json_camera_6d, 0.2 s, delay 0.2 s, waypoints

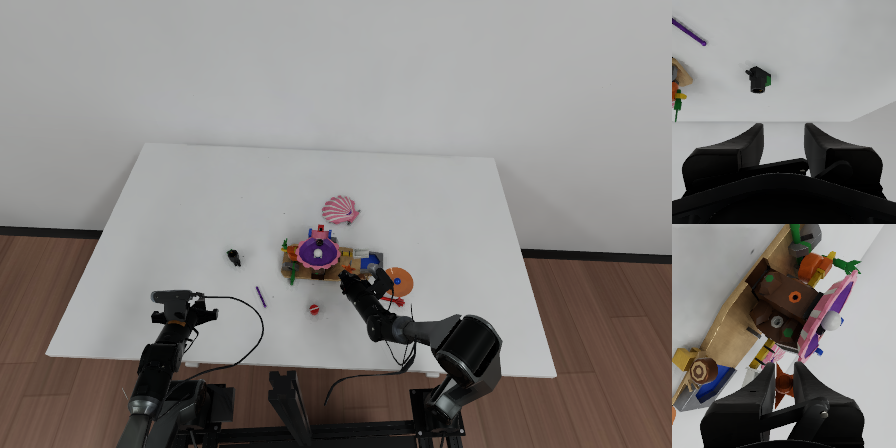R 29 146 1030, -36 -40 84, -53 -65 -54, 14. L -356 188 927, -8 -33 94, -100 3 -8, 33. Camera 1053, 3 -57 -82
{"right": {"position": [0.029, 0.146, 1.030], "rotation": [-0.765, 0.644, -0.017, -0.535, -0.650, -0.540], "gripper": 0.014}, "left": {"position": [-0.356, 0.188, 0.927], "rotation": [0.000, 0.943, 0.332, -0.997, 0.027, -0.076], "gripper": 0.033}}

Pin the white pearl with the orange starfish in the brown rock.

{"right": {"position": [-0.051, 0.185, 1.043], "rotation": [-0.718, 0.694, -0.052, -0.464, -0.533, -0.708], "gripper": 0.008}, "left": {"position": [-0.356, 0.188, 0.927], "rotation": [0.001, 0.944, 0.330, -0.996, 0.031, -0.086], "gripper": 0.033}}
